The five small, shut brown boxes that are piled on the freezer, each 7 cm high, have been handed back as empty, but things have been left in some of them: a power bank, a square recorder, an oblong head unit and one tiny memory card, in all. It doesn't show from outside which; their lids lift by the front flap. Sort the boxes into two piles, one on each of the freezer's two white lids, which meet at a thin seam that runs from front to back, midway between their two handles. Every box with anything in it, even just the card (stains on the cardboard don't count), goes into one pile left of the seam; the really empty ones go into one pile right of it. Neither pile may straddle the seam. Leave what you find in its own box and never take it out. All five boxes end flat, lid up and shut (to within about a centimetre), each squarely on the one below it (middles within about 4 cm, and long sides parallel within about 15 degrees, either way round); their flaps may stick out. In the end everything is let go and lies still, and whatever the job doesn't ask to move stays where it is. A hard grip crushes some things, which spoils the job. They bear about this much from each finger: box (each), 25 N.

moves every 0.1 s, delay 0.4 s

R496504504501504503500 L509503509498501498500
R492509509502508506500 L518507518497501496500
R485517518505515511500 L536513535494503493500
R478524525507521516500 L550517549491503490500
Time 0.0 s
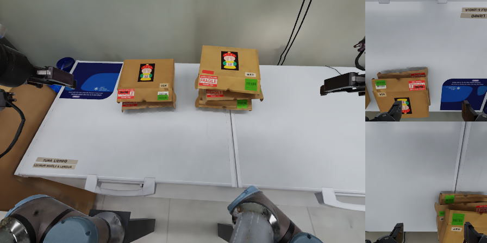C560 R599586323503588547400501504088 L416586330502589546400500505088

R472531532509527521500 L562522562489504488500
R468536537510531524500 L571525570487505486500
R465539539511534526500 L575527575487505485500
R463540541511535527500 L578528577486506485500
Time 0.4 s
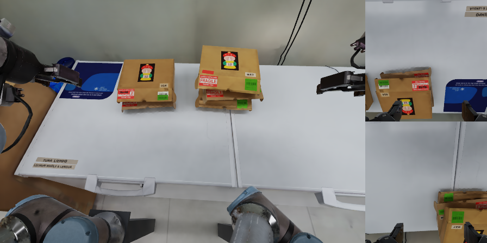C560 R597587325502587549401496511088 L420588334505590543400503506088

R462541541511536528500 L579529578486506484500
R461541542511536528500 L580529579486506484500
R461542542511536529500 L580529579486505484500
R462542541511536528500 L580529580486505484500
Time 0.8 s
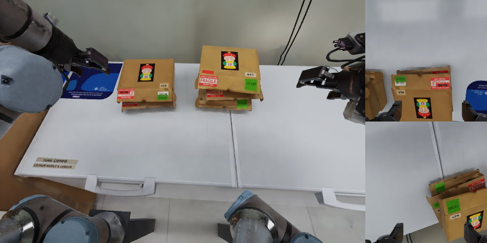C560 R590595334499583555409477533088 L436594350517593534402514509088

R462542541512537528500 L580529580486505484500
R462541541512537528500 L580529580486505484500
R462541541512537528500 L580529579485506484500
R462541541512537529500 L579529579485506484500
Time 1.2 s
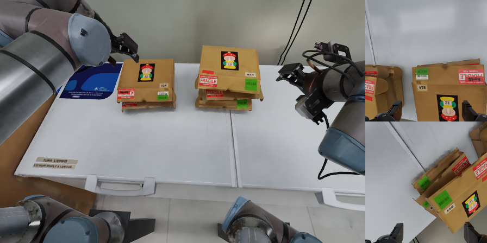C560 R581605344498577563431454555088 L455600369531593522405529512088

R464539538511534527500 L576529576486506485500
R466537536511532525500 L573528573487505486500
R472530529509526520500 L561524561489504488500
R477524523507521516500 L551520550491504490500
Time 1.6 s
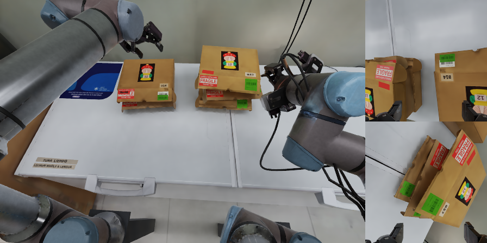C560 R572615354502571570463435567088 L474607389544589509410543512088

R485517515504514511500 L535513533494503493500
R491510509503508507500 L522508520496502496500
R495505505501504504500 L512505511498501498500
R498502503 L506503505
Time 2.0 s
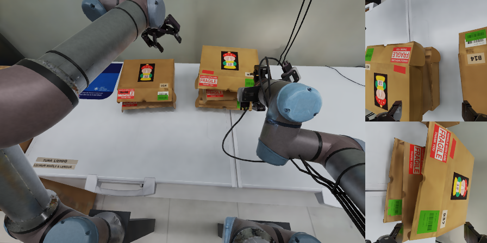C560 R564624363507566575496425566088 L490613406554584498417554510088

L503502502
L502501501
hold
hold
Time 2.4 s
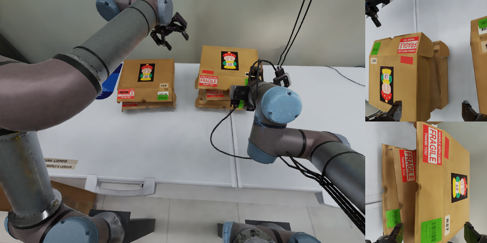C560 R561627365509564576507424564088 L497616413558581493419558510088

hold
hold
hold
R501511505
